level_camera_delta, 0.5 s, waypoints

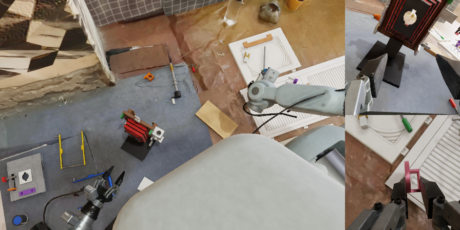R 373 1073 444, 25 87 43, 85 1 -52, 17. L -215 1048 87, 48 17 86, 81 -47 -36, 61. Camera 1202, 0 96 29, 100 0 0

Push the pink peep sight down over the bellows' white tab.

R342419429500440500485 L500500500500500500499
